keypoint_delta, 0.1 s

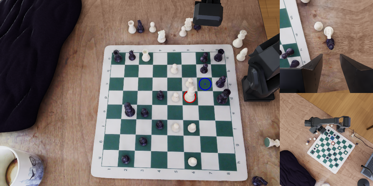R 128 508 425, 0 100 0, 17 0 99, 29. Camera 578, -8 93 37, 100 8 0

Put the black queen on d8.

R493508501500499495501499504
